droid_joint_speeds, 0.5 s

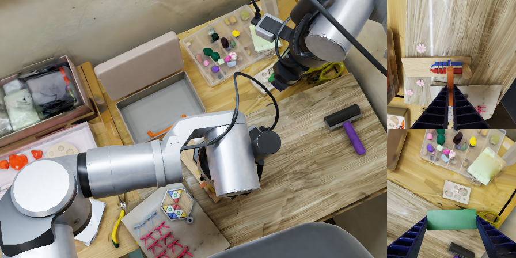R joints -70 -72 66 -94 -87 69 -85, 428 -277 117, 17 12 -98, 57 -82 0, 80. L joints -86 20 -76 -98 76 88 61, 255 -52 90, 0 0 -100, -94 -33 0, 9. Camera 181 19 957, 21 -7 -97, -32 -95 0

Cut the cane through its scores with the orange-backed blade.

[0.00, 0.00, 0.00, 0.00, 0.00, 0.00, 0.00, 0.36, 0.02, 0.00, -0.02, 0.01, -0.02, -0.02, 0.01, 1.00]
